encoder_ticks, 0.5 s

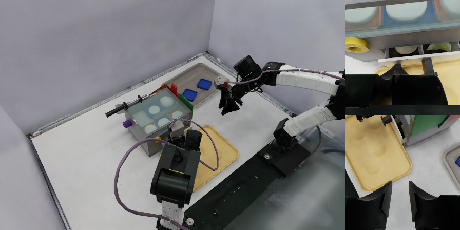R joints 18 65 52 -40 -33 -36, 241 -155 175, 32 67 -67, 90 -44 -1, 34. L joints -54 93 29 29 -42 -22, 291 88 57, 90 -9 -43, -12 -99 -4, 0. Camera -154 415 903, 52 -39 -76, -61 -80 0
2249,2793,2635,1597,1673,1643,34,1433,3103,2380,2375,1574,1794,0

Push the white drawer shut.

2249,2793,2635,1597,1673,1643,35,1475,3135,2418,2422,1629,1829,0
